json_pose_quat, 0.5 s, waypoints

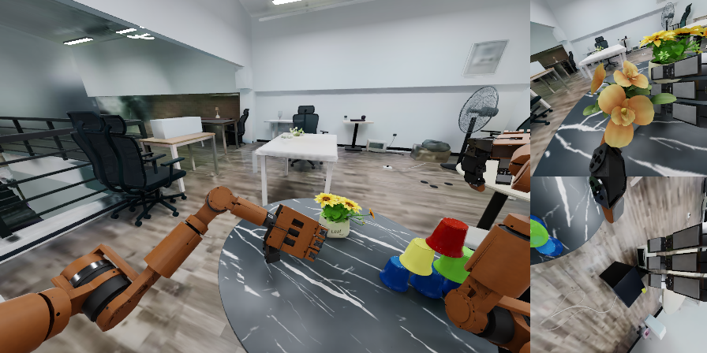R 548 -651 291, 0 0 -100, 25 97 0, 74, tips -132 -45 138, -176 -128 131, -154 -158 128, -129 -184 115. L 596 -55 64, 83 39 -40, 48 -86 15, 87, tips -132 50 136, -179 147 126, -155 176 123, -128 201 112. Base. Camera 74 0 515, 92 1 -38, 1 -100 -1
{"right": {"position": [0.548, -0.651, 0.291], "rotation": [0.002, -0.125, -0.992, -0.001], "gripper": 0.074, "thumb": [-0.132, -0.045, 0.138], "index": [-0.176, -0.128, 0.131], "middle": [-0.154, -0.158, 0.128], "ring": [-0.129, -0.184, 0.115]}, "left": {"position": [0.596, -0.055, 0.064], "rotation": [0.074, -0.798, -0.249, -0.544], "gripper": 0.087, "thumb": [-0.132, 0.050, 0.136], "index": [-0.179, 0.147, 0.126], "middle": [-0.155, 0.176, 0.123], "ring": [-0.128, 0.201, 0.112]}, "base": [0.000, 0.000, 0.000]}

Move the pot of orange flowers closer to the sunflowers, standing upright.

{"right": {"gripper": 0.073, "index": [-0.175, -0.127, 0.131], "middle": [-0.153, -0.158, 0.128]}, "left": {"position": [0.581, -0.060, 0.067], "rotation": [0.075, -0.797, -0.249, -0.544], "thumb": [-0.132, 0.051, 0.136], "index": [-0.179, 0.148, 0.127], "middle": [-0.154, 0.176, 0.124]}}
